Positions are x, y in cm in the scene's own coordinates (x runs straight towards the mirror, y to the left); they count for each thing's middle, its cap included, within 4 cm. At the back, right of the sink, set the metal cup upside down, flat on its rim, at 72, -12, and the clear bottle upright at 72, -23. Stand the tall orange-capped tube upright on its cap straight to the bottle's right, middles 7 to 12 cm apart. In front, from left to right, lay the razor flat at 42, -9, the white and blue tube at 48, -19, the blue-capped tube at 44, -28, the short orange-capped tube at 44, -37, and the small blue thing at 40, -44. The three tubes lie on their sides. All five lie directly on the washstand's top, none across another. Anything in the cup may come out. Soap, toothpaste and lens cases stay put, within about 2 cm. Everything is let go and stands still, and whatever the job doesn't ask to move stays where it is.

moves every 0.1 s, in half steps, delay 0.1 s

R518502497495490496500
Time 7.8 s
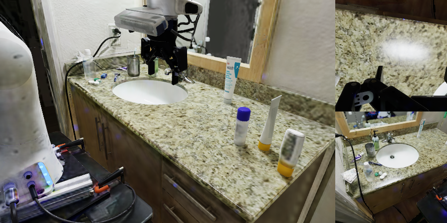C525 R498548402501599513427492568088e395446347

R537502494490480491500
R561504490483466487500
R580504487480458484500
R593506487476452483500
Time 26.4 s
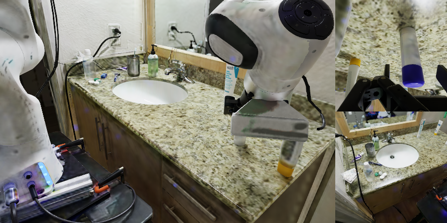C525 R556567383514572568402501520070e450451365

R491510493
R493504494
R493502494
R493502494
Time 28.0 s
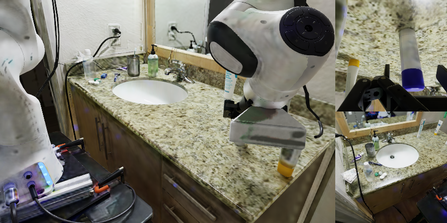C525 R556569385513570570402499520070e452453366

R505550555
R507552548
R507544535
R507538527495502496500
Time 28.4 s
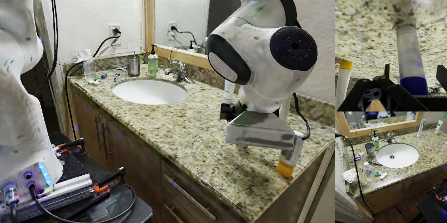C525 R556575393512569571402498519070e455455368

R508526517495502496500
R508518508495502496500
R507512504495502496460
R505508504495502496460
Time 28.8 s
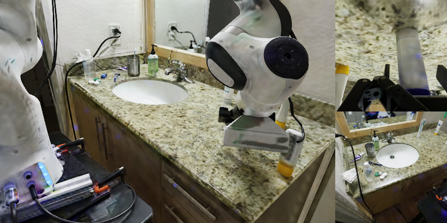C525 R556579396513570571402499519067e457456369

R505508504495502496460
R505506504496502499460
R503508503496502499460
R504508501496502499462
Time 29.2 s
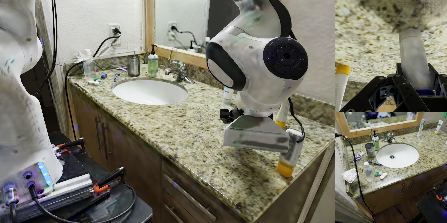C525 R557578396513569571402499519036e457456369

R502478501496502499464
R502450501496502499465
R502428501496500499465
R496412501
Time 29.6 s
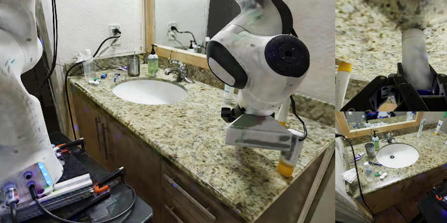C525 R558577396514569571402500519035e457455369

R489428501
R485452500
R484478500495502505490
R482494499495502505490
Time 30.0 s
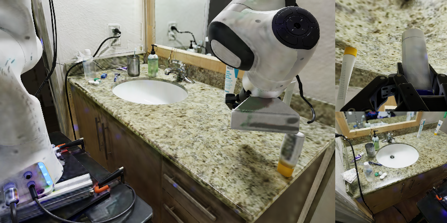C525 R559567396515569571402502519035e452453368

R482498499495502505490
R482498497495502505490
R482498497495502505490
R482498497495502505490
R482498497495500505490
R482498497495500505490
R484496498
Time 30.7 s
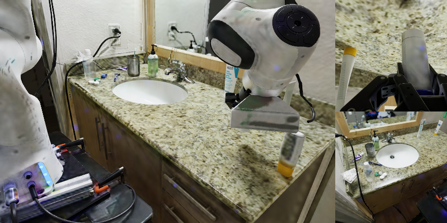C525 R559567396514570570402501519035e452453368

R486496498
R486494498
R488494499
R488494499
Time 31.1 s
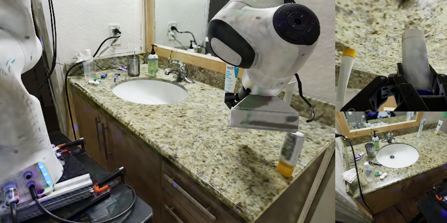C525 R558567396514570570402500519035e452452369

R490496499
R490496499
R490496499
R490496499
R490496499
R492496500
R496496499
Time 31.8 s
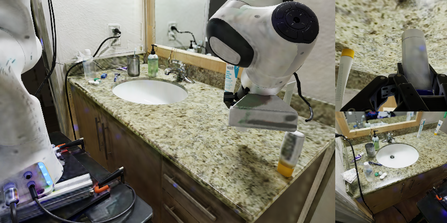C525 R557567396513571570402500519035e451452369

R498498499
hold
R502504499
R502504499
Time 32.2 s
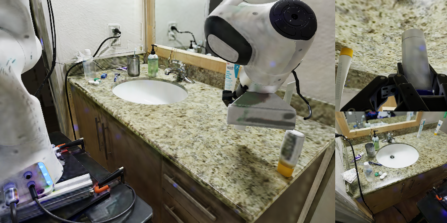C525 R557566396513571570402500519035e450451369

R505504497
R505504497
R505504497
R504504499
R504504499
R499508496492504508490
R494510490483506516490
R487512486473508523490
R485510486467510530490
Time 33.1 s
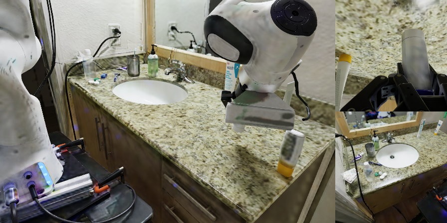C525 R555568395510575566402495520035e450451369

R487508486464512531490
R490508485462514533490
R490512483462516531490
R491514481460516530490
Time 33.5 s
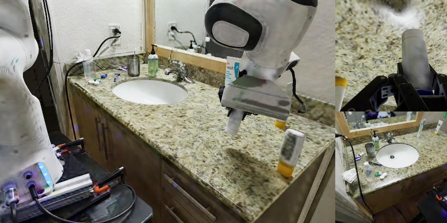C525 R551569393500587550405484527035e449451371

R488516482460516532490
R486516482460516532490
R486520482459516534490
R489522480459516534490
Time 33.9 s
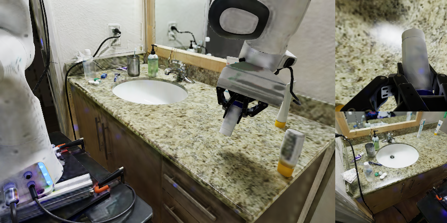C525 R547571390489595528411477541035e449451375

R491526479457516534490
R493526479456516531490
R493528479454516531490
R493528479454516531490
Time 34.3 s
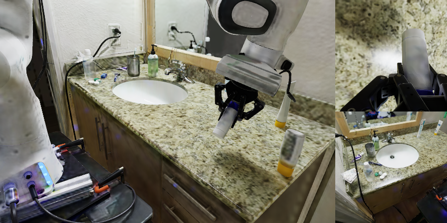C525 R543573387478597511418475551035e453453378

R495530480452516530490
R497530481451516528490
R500532484449516527490
R502534486449516525490
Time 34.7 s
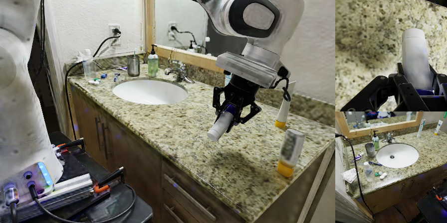C525 R540576385464593489426479564035e459459385

R504536487447514525490
R506538487447514525490
R508538488447514525490
R509538490448514523490
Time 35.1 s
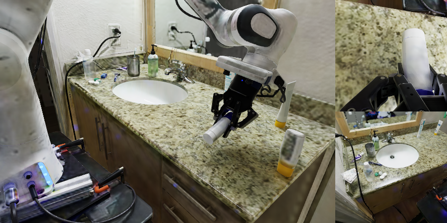C525 R538580383454583470433489573035e466468392

R512538493458510517490
R514536496469506514490
R512532495478504511490
R510526494483504510490
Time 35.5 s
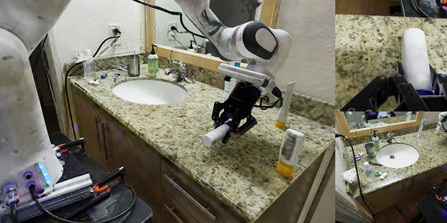C525 R538585383448574458436498577035e472477397

R507522496490504507490
R505522497492502506490
R502518499496502507490
R500514500496502507490
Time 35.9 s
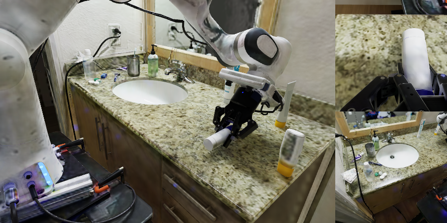C525 R539587382447573456437501578035e474481399

R500510500496502507490
R500510500496502505490
R500508500498500506490
R500508500498500506490
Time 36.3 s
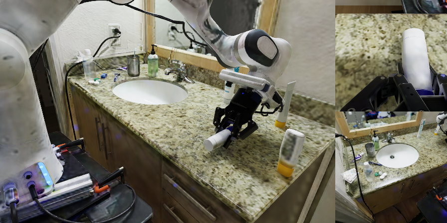C525 R539587382447572456437501578035e474481399

R500508500498500506490
R500508500498500506490
R498510499498500506490
R498510499498500506490
R498508499498500506490
R498506499498500506490
R500506500498500506490
R500506500
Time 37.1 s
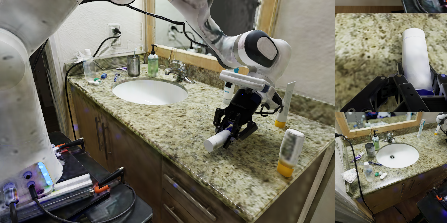C525 R539588382447572456437501578035e474482399

R500506500
R498506499
R498506499
R500506500
